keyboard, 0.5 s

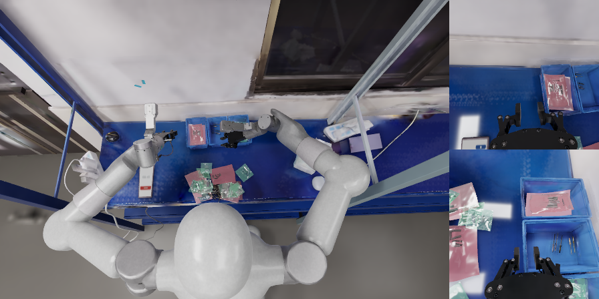R -3 1090 464, -71 71 1, -9 -10 99, 23. L -239 999 465, 8 76 64, 99 -14 5, 28. Camera 1163, 0 93 36, 100 0 0

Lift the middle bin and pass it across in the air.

R> a9 f19 w1 e1 x23
